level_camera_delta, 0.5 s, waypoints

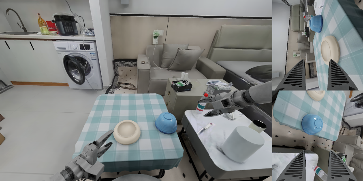R 420 452 506, -21 79 58, -27 -62 74, 78. L -135 577 380, 47 27 84, -14 96 -23, 79. Base. Camera 713, 1 55 84, 100 -2 0

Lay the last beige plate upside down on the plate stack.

done
